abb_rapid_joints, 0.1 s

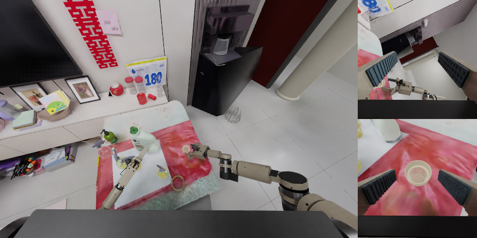R joints 143 -90 -12 43 21 -7 -139, 517 -67 72, 41 57 -71, 81 -58 0, 75. L joints -59 -96 130 -104 13 -28 -49, 410 162 341, 85 -50 17, -34 -26 90, 74. Base. Camera 173 0 896, 60 0 -80, 0 -100 0
T_ROB_R: MoveAbsJ [143.5,-90.1,-12.1,42.6,21.0,-6.5,-138.8], vmax, fine, tool0;
T_ROB_R: g_MoveTo 74.7;
T_ROB_L: MoveAbsJ [-58.7,-95.5,130.3,-103.7,12.5,-28.1,-48.8], vmax, fine, tool0;
T_ROB_L: g_MoveTo 74.5;
Set_base [0.0,0.0,0.0];

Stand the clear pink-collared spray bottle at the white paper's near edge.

T_ROB_R: MoveAbsJ [143.2,-87.7,-10.0,47.5,19.1,-9.3,-138.9], vmax, fine, tool0;
T_ROB_R: g_MoveTo 75.6;
T_ROB_L: g_MoveTo 75.6;
Set_base [-0.1,0.2,0.0];
